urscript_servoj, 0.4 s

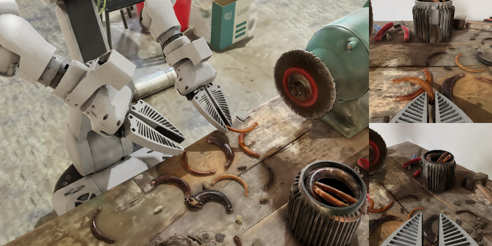R joints -39 -52 -6 -114 36 -51 37, 607 -165 167, 54 60 -59, 74 -68 -1, 23. L joints 68 6 33 -122 -17 38 43, 520 40 29, 85 2 -52, 2 -100 0, 9. Base. Camera 1091 -493 770, -59 43 -69, 58 81 0
servoj([-0.6873, -0.9145, -0.1085, -1.9900, 0.6202, -0.8969, 0.6445]) # right
rq_move(207) # right
servoj([1.1870, 0.1086, 0.5819, -2.1253, -0.2897, 0.6673, 0.7541]) # left
rq_move(237) # left
set_base([0.000, 0.000, 0.0000])

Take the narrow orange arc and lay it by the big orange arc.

rq_move(203) # right
servoj([1.1930, 0.0922, 0.5649, -2.0926, -0.2622, 0.6440, 0.7102]) # left
rq_move(245) # left
set_base([0.000, 0.000, 0.0004])
